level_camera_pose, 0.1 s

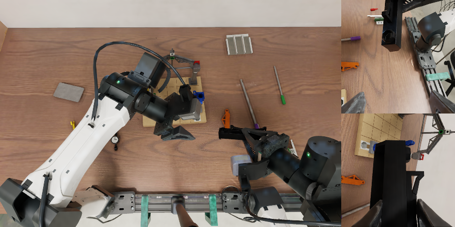R 200 514 118, -42 58 70, -19 -81 56, 30. L 58 522 145, 80 54 -26, -16 -22 -96, 60. Camera 784, 0 94 33, 100 0 0
R550628279458558570481419556030 L515631286580554474484478404060

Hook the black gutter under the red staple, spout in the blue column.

R546630280459555572468417545000 L516628286581552473480480404061
